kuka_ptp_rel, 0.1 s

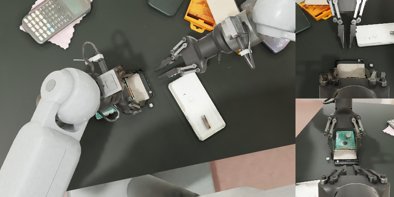R joints -8 39 -64 92 30 -1 -44, 336 -22 39, -16 70 -70, 97 23 0, 19. L joints 65 -60 -3 -107 22 34 58, 309 36 15, 14 -57 -81, -97 -25 1, 73. Camera 178 173 858, 12 -18 -98, -18 -97 16

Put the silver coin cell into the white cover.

R: PTP_REL {A1 0.03, A2 0.09, A3 -0.02, A4 -0.03, A5 -0.02, A6 -0.02, A7 -0.04}
R: GRIP(20.9)
L: GRIP(70.7)
